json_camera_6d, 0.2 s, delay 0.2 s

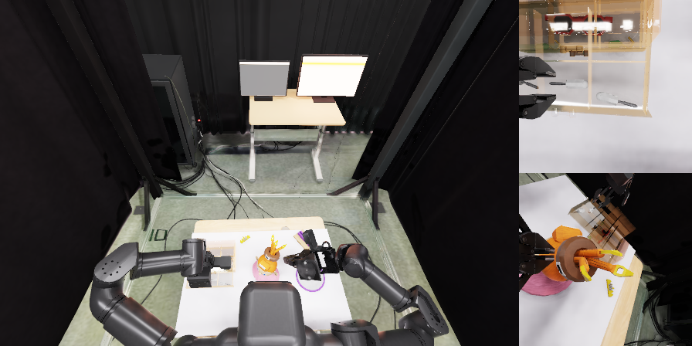R 124 395 1012, -77 23 60, 56 -21 80, 0. L -254 496 1047, -2 73 69, 5 69 -73, 21. Camera 1211, 2 -68 -73
{"right": {"position": [0.124, 0.395, 1.012], "rotation": [-0.306, -0.951, -0.034, 0.561, -0.209, 0.801], "gripper": 0.000}, "left": {"position": [-0.254, 0.496, 1.047], "rotation": [0.999, -0.018, 0.047, 0.046, 0.687, -0.725], "gripper": 0.021}}

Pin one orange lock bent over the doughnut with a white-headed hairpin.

{"right": {"position": [0.123, 0.395, 1.012], "rotation": [-0.306, -0.951, -0.033, 0.562, -0.209, 0.800], "gripper": 0.000}, "left": {"position": [-0.240, 0.492, 1.044], "rotation": [0.999, -0.017, 0.046, 0.045, 0.680, -0.732], "gripper": 0.021}}
